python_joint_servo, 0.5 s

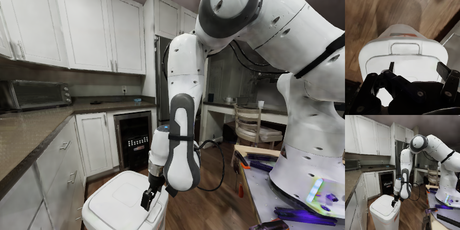R joints 14 50 0 -132 7 193 11, 485 102 -256, 17 2 -98, 5 100 3, 88. Camera 272 429 213, 36 -91 -22, -93 -37 1
arm.servo_j([0.240, 0.870, 0.001, -2.299, 0.115, 3.372, 0.199])
arm.gripper.move(0.088)

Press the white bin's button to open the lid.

arm.servo_j([0.268, 1.012, -0.047, -2.240, 0.059, 3.478, 0.256])
